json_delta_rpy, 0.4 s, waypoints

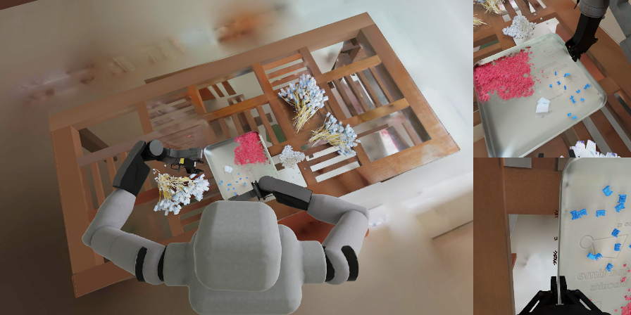R 295 -68 16, 16 7 -98, 91 37 18, 3. L 382 180 129, 1 -60 -80, -100 7 -6, 32. Camera 30 14 1274, 32 1 -95, 0 -100 -1

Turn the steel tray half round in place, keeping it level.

{"right": {"position": {"x": 0.7, "y": -0.3, "z": 42.5}, "rotation": {"roll": 0.0, "pitch": -0.1, "yaw": 0.0}, "grip": 0.00}, "left": {"position": {"x": 0.0, "y": -0.2, "z": 0.1}, "grip": 0.44}}
